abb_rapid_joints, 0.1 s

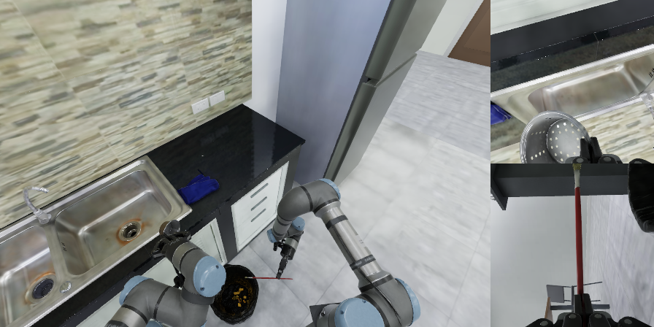R joints -75 -174 -89 -98 138 -90, 264 -162 -385, -84 54 1, -1 -1 -100, 5. L joints -112 -50 -150 -37 143 147, 280 279 169, 60 62 -51, -57 78 27, 6. Camera -53 5 872, 68 -3 -73, -8 -100 -3
T_ROB_R: MoveAbsJ [-74.9,-174.2,-88.6,-97.7,138.1,-89.7], vmax, fine, tool0;
T_ROB_R: g_MoveTo 4.7;
T_ROB_L: MoveAbsJ [-111.7,-50.3,-149.7,-37.0,142.5,146.9], vmax, fine, tool0;
T_ROB_L: g_MoveTo 6.0;

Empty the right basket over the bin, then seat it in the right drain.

T_ROB_R: g_MoveTo 0.4;
T_ROB_L: MoveAbsJ [-111.5,-50.4,-149.5,-37.2,142.5,146.5], vmax, fine, tool0;
T_ROB_L: g_MoveTo 0.1;
